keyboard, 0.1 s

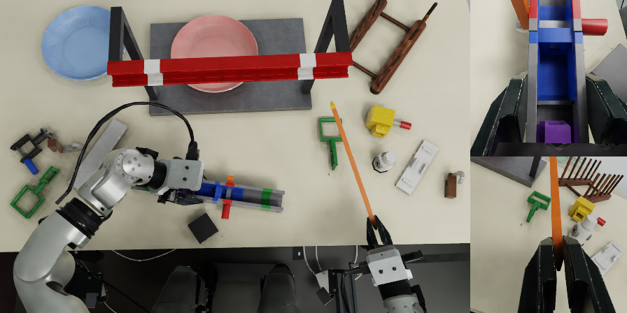R 246 733 93, -15 21 97, 90 -37 22, 7. L -67 773 160, 68 72 -11, -15 -1 -99, 38. Camera 830, 0 96 28, 100 0 0

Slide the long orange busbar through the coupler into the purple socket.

R> a2 r3 s2 i4 q4 l5 x7 L> r4 s4 e1 x38
